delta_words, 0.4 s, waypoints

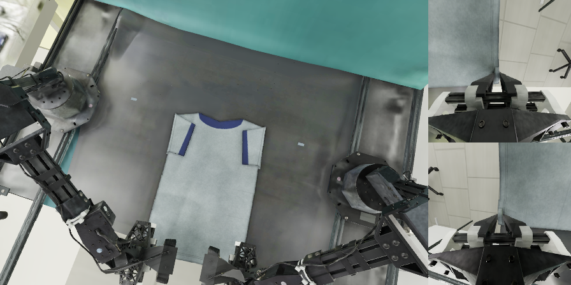R 49 781 -182, -30 95 -11, 21 18 96, 12. L -167 778 -136, 22 95 -20, -17 -16 -97, 11. Camera 804, 1 97 23, 100 -1 0

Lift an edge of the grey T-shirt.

R right 13 up 107 away 57 tipnear 4 tipleft 1 close 12 L right 12 up 106 away 57 tipnear 4 cw 1 tipleft 2 close 11
